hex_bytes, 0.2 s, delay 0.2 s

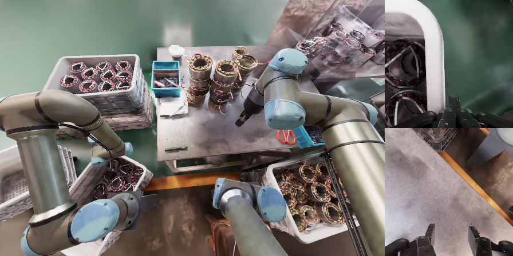R 253 512 287, 1 100 1, -65 1 -76, 48. L -541 1055 276, 0 100 1, 41 -1 91, 0. Camera 1496, 5 90 43, 100 -5 0

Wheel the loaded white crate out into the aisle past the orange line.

8008008008008008007228177B38007EC80A7E0FFF
